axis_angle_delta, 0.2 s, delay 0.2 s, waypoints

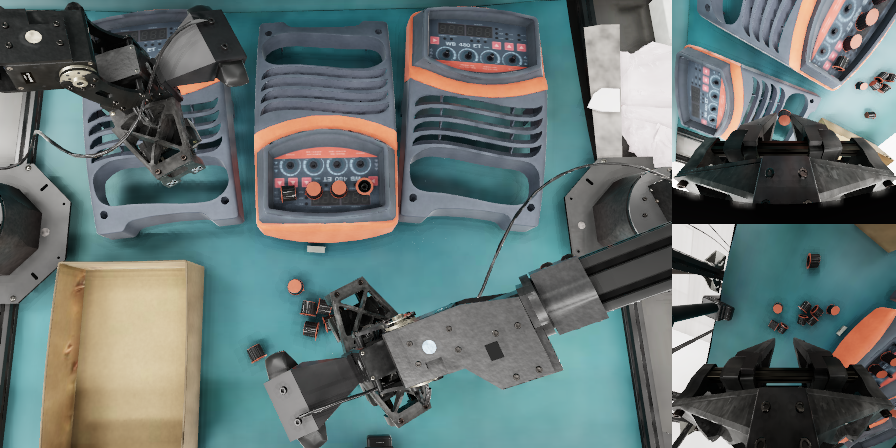R -165 -51 94, -6 13 -99, 90 44 0, 31. L 90 169 145, 6 -9 -99, -89 -46 -1, 20. Camera -128 -12 675, 20 -2 -98, -2 -100 1

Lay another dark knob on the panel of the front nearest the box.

right position: -2.9 3.5 -1.0; rotation: 0.74 0.16 -0.66 1.0; gripper: 3.1
left position: 5.0 0.9 0.0; rotation: -0.30 0.32 -0.90 1.1; gripper: 0.5
